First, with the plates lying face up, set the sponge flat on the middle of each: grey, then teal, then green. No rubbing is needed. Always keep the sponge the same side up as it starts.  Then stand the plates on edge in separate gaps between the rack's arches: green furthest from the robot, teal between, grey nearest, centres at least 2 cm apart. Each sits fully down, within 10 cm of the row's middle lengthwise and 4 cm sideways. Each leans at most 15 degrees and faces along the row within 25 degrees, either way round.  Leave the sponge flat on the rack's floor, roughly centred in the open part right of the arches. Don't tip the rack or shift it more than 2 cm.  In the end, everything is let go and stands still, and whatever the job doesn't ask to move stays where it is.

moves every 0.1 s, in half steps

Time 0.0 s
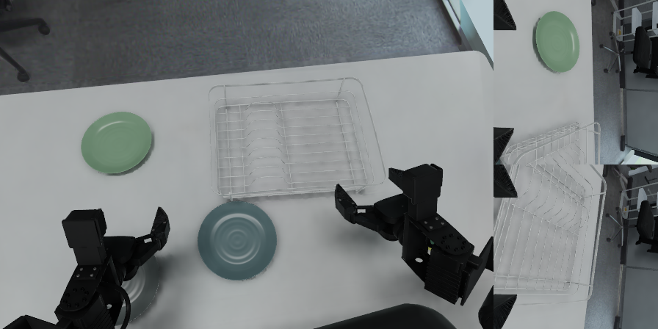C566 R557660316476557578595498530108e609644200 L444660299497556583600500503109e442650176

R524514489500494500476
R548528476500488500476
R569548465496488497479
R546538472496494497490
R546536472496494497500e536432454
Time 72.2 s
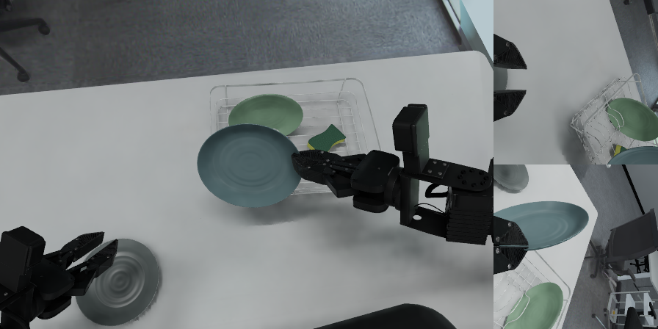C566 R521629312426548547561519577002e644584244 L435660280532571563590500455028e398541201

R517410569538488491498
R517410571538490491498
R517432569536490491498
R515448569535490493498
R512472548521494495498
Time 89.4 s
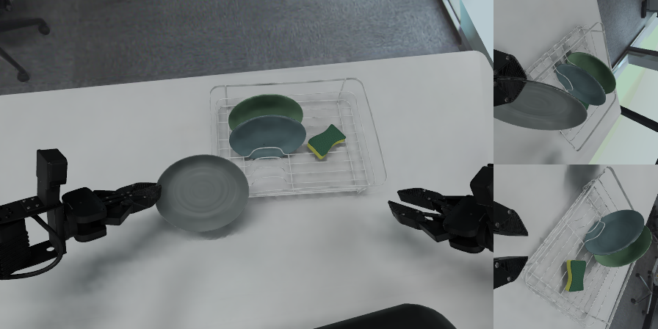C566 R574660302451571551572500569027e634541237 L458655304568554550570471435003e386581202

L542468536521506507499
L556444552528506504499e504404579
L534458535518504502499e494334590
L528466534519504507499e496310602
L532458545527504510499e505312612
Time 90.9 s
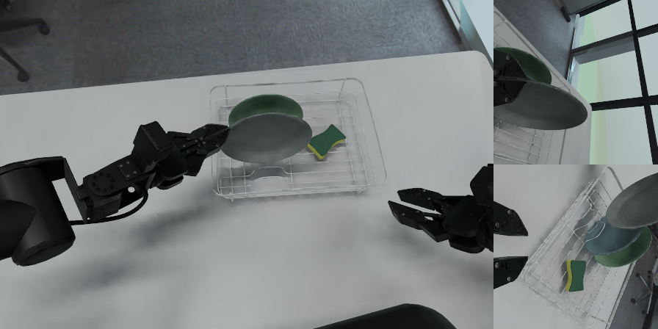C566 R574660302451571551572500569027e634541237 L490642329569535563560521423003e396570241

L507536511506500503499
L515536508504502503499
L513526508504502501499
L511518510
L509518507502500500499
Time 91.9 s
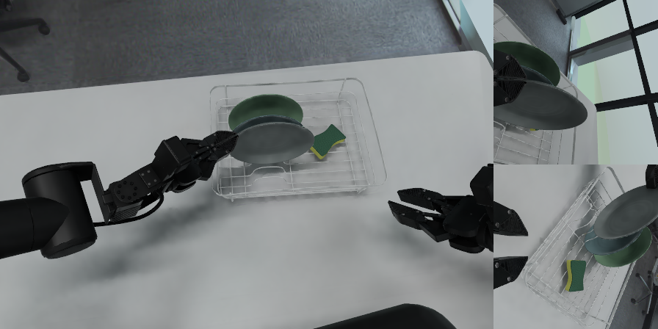C566 R574660302451571551572500569027e634541237 L494652332569533564559526423003e401576249

L503502504
hold
L499496504
hold
hold
hold
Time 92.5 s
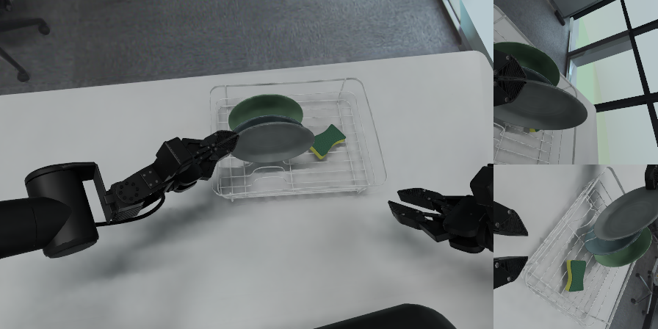C566 R574660302451571551572500569027e634541237 L494652332569532565559527424003e401577249

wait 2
L500506500
L500512500500502498499
L500514500
L498514500
L500514498502500498499
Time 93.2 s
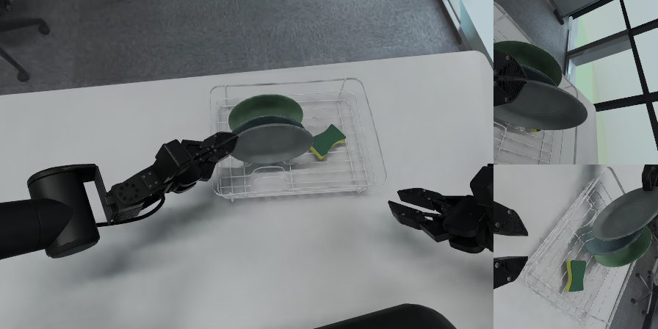C566 R574660302451571551572500569027e634541237 L493654332570531564559527424003e402579250

L500512498
L500516498
L500512500
L500512498
L500512498
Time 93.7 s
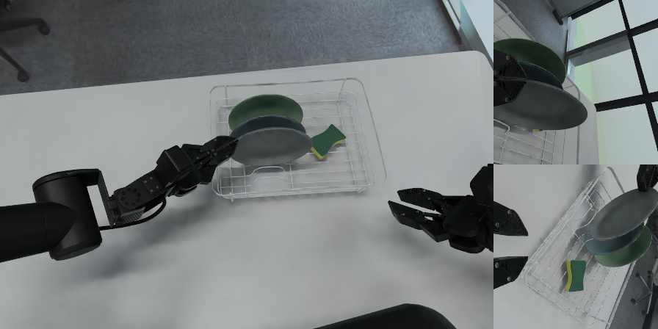C566 R574660302451571551572500569027e634541237 L493658332570530565559527424003e402582251

L503514496
L503514496
L501512496
L500512498
L500512498
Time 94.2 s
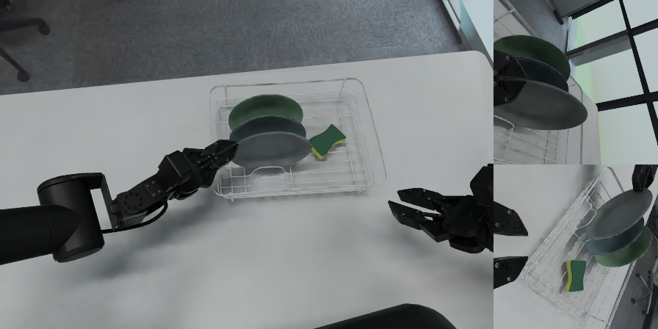C566 R574660302451571551572500569027e634541237 L493661331570530565559527424003e403584251

L502514498
L500514498
L500512498e499516496
L500512498e497516496
L500514498
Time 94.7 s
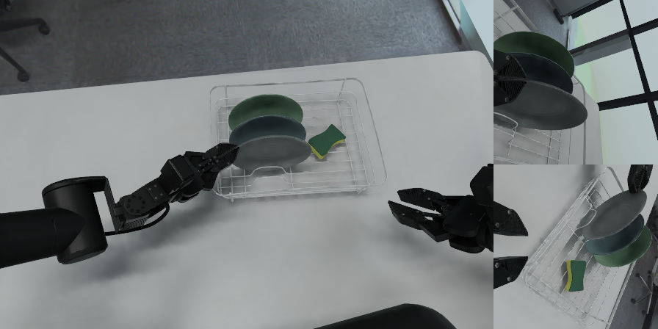C566 R574660302451571551572500569027e634541237 L494664331570530565559527424003e403587251

L500514498
L500512498
L500512498
L500512498
L500514500
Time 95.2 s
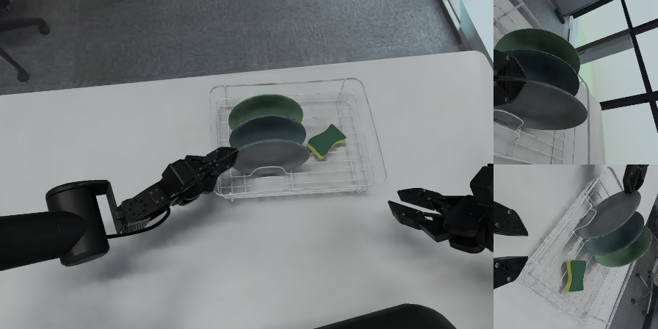C566 R574660302451571551572500569027e634541237 L493667331570530565559527424003e404589252

L502514500
L502512500
L502512500
L500512500
L500514498
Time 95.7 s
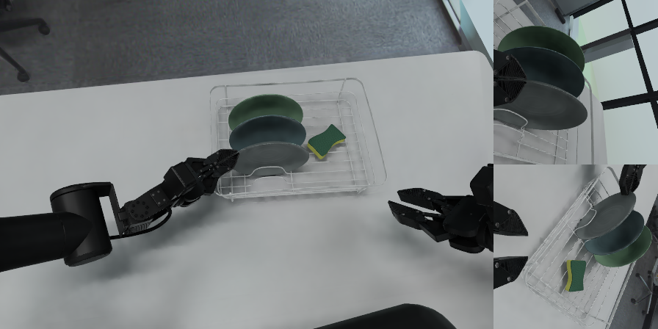C566 R574660302451571551572500569027e634541237 L493670331570530565559527424003e405591252

L500508500
hold
hold
hold
L502500498500502498527
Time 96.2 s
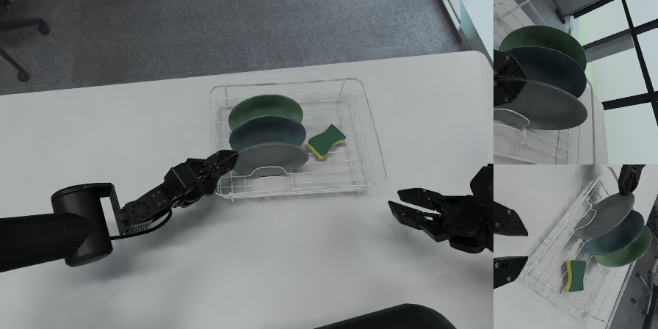C566 R574660302451571551572500569027e634541237 L493670331570530565559527424004e405592253

L502500498500502498527
L500502500500500500522
L500502498500500502508
hold
hold
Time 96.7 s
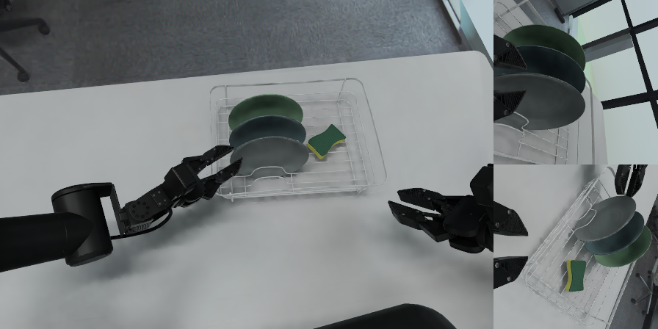C566 R574660302451571551572500569027e634541237 L494670331570530565559527424028e404592252

hold
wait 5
L472486496
L446474493
L432468497
L440466482
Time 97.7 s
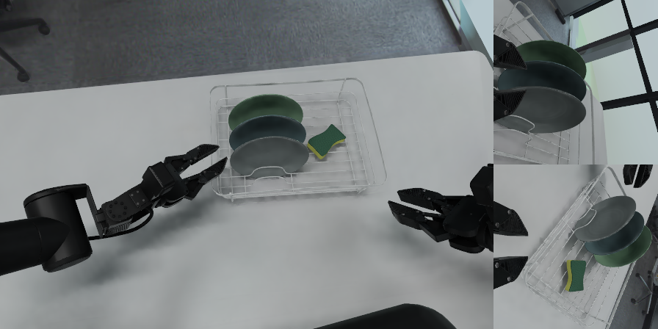C566 R574660302451571551572500569027e634541237 L484666329570530564558527423028e399588246

L446466469e456484434
L452468465e459488430
L468476482
L478480485
L479484479
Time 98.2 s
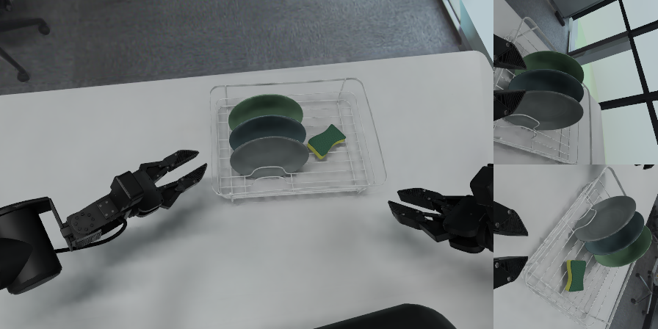C566 R574660302451571551572500569027e634541237 L475660322570530564558527423028e392585234

L477486479
L484486484
L487490488
L489492490
L489494490
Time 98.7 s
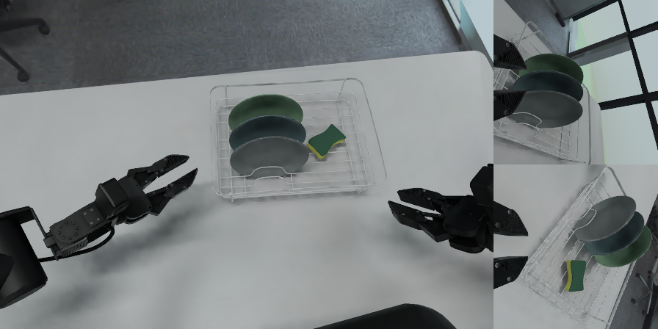C566 R574660302451571551572500569027e634541237 L471658318570530564558527424028e390584227

L489494490
L491492491
L491492491
L495494495
hold
